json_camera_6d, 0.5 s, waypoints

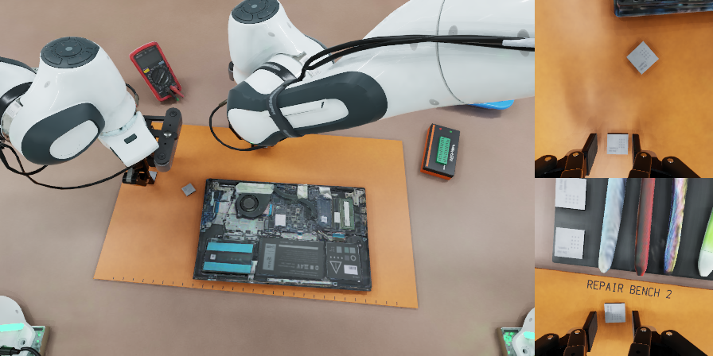R -12 -85 801, 1 44 90, 100 -7 2, 41. L -262 -13 771, 0 44 90, -10 89 -44, 40. Camera 709, 0 -43 -90
{"right": {"position": [-0.012, -0.085, 0.801], "rotation": [-0.068, -0.896, 0.438, 0.998, -0.065, 0.022], "gripper": 0.041}, "left": {"position": [-0.262, -0.013, 0.771], "rotation": [0.995, 0.090, -0.042, -0.100, 0.891, -0.443], "gripper": 0.040}}

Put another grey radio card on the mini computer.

{"right": {"position": [-0.012, -0.087, 0.809], "rotation": [-0.065, -0.899, 0.433, 0.998, -0.058, 0.028], "gripper": 0.040}, "left": {"position": [-0.265, -0.009, 0.771], "rotation": [0.992, 0.113, -0.054, -0.125, 0.892, -0.434], "gripper": 0.040}}
